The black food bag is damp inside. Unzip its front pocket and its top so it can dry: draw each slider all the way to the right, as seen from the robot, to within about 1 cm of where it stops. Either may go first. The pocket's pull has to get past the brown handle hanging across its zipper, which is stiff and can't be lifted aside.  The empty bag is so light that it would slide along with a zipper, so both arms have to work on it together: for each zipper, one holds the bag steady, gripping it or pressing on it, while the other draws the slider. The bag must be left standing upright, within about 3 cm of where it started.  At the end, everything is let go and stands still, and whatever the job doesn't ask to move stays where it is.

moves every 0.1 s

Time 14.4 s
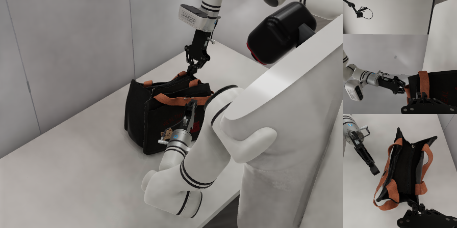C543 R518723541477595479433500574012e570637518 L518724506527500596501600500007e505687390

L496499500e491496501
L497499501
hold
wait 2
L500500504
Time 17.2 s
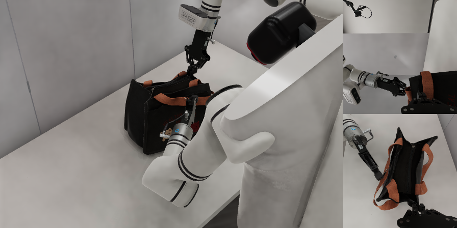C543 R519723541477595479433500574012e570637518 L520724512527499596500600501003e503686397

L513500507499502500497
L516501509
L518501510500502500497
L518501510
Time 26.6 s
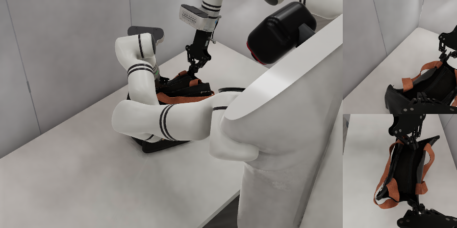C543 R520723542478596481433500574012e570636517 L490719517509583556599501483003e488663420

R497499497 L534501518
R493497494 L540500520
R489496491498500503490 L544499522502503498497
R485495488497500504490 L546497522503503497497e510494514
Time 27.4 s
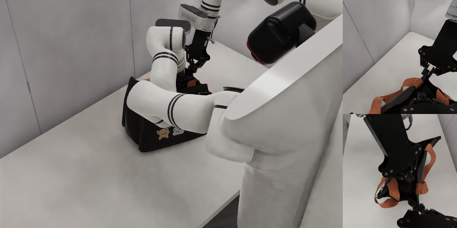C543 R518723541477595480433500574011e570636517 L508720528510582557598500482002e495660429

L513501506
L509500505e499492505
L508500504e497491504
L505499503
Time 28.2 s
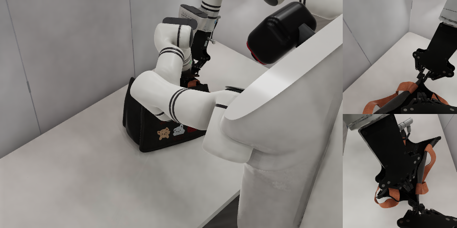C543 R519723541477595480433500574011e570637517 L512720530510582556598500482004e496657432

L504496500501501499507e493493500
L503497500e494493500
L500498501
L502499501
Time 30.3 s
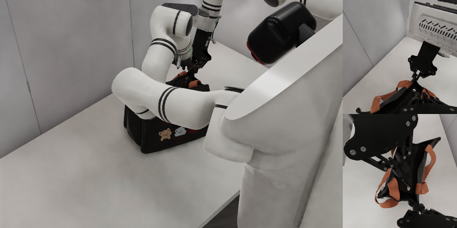C543 R519722540477595478431501573011e571638518 L512704522512581557598499481009e486652427

R505502495499499500516 L497501499
R505504496499499499516e504509501 L497501499
R503502498499500499513 L498501499
hold
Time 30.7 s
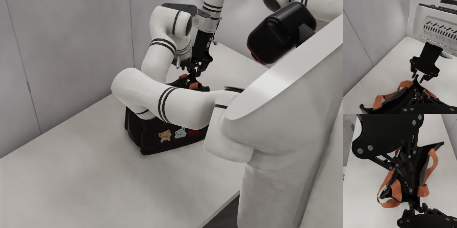C543 R520723538478595476431502572025e573642518 L512704522511582557598499481009e486652427

hold
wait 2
R504487503
R506477505
R505478506
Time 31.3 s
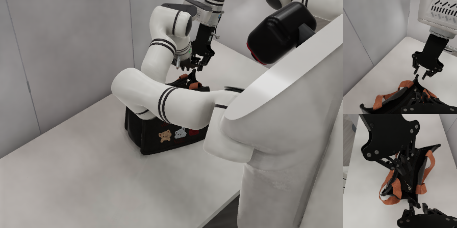C543 R522717540478595477431502572026e574640519 L512705522511582557598499481009e486652427

R504482504
R502483503
R502485503
R501488502
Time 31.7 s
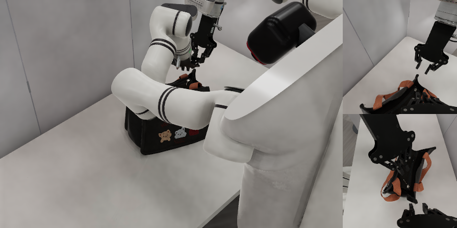C543 R523711542478595477431502572026e575637521 L512705522511582557598499481009e486652427

R501490501
R501492500
R501493500
R501494500
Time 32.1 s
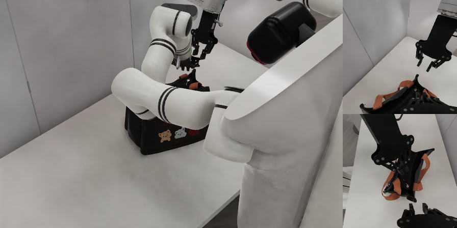C543 R523708542478595477431502572026e575635521 L512705522511582557598499481009e486652427

R501494501
R500494500
R500495500
R500498500
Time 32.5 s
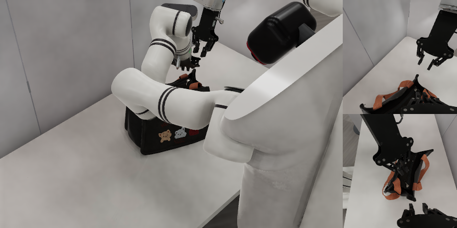C543 R524706542478595477431502572026e575634521 L512705522511582557598499481009e486652427

hold
hold
hold
hold
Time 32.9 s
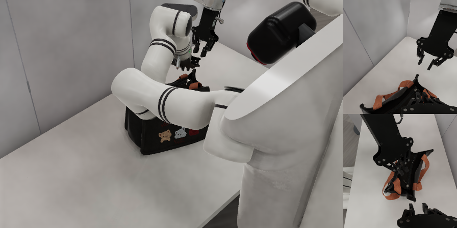C543 R524706542478595476431502572026e575633521 L512705522511582557598499481009e486652427

hold
hold
hold
hold
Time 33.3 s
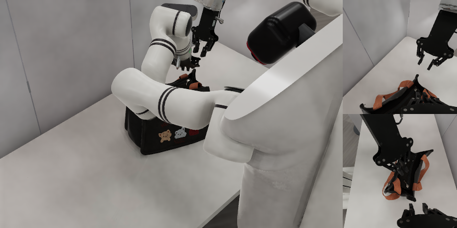C543 R524706542478595476431502572026e575633521 L512705522511582557598499481009e486652427

hold
hold
hold
hold
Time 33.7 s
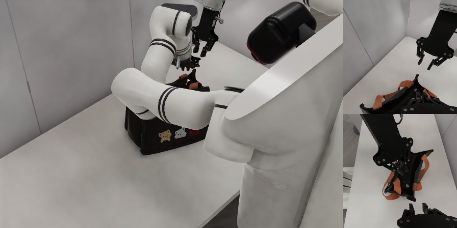C543 R524706542478595477431502572026e575633521 L512705522511582557598499481009e486652427

hold
hold
hold
hold
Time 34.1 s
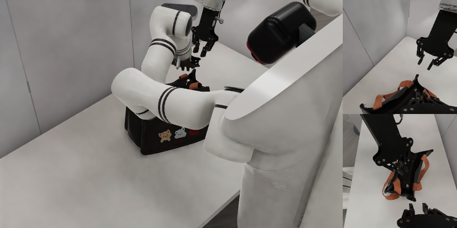C543 R524706542478595477431502572026e575633521 L512705522511582557598499481009e486652427

done
